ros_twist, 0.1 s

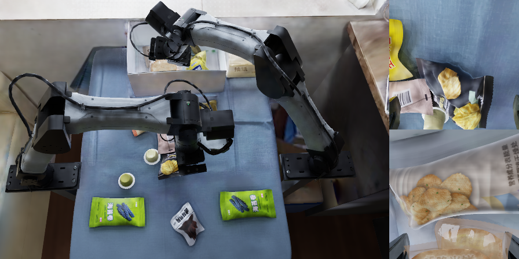R 353 40 54, 26 30 -92, -4 -94 -32, 79. L 23 -22 89, 0 -1 -100, -99 -14 0, 97. Camera -225 -27 860, 38 -2 -92, -4 -100 0

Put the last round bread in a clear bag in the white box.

right_twist: {linear: {x: 0.006, y: 0.003, z: 0.005}, angular: {x: 0.00, y: 0.00, z: 0.00}}
right_gripper: {position: 0.077}
left_twist: {linear: {x: 0.001, y: 0.003, z: -0.001}, angular: {x: 0.00, y: 0.00, z: 0.00}}
left_gripper: {position: 0.098}
